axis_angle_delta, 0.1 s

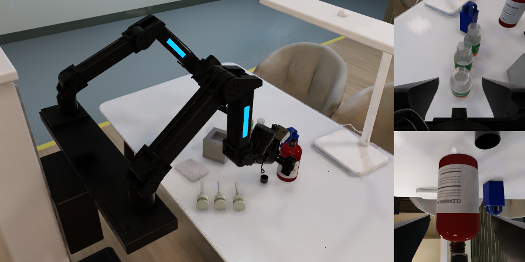R 511 -238 101, 87 4 -49, -5 100 -1, 82. L 573 100 99, 38 -67 -64, -87 -49 -1, 66. Camera -269 -857 871, 47 67 -57, 82 -58 0

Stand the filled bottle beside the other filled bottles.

right position: -1.6 0.3 5.5; rotation: 0.31 -0.82 0.47 2.2; gripper: 8.3
left position: -1.4 2.4 5.4; rotation: -0.80 0.04 -0.60 0.5; gripper: 6.6
